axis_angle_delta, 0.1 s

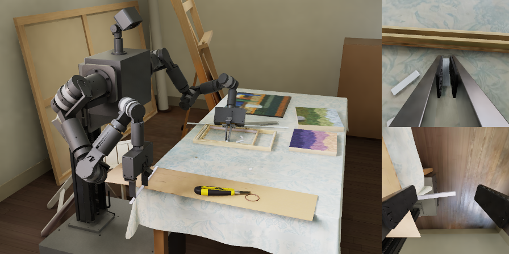R 287 -415 65, -2 1 -100, -2 -100 0, 86. L 434 290 22, 9 -63 -77, -99 -14 0, 9. Camera 951 -1677 823, -32 88 -34, 94 34 0

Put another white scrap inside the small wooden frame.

right position: 0.0 0.0 0.0
left position: 0.0 0.0 -0.3; rotation: -0.90 0.39 0.17 0.3; gripper: 0.0
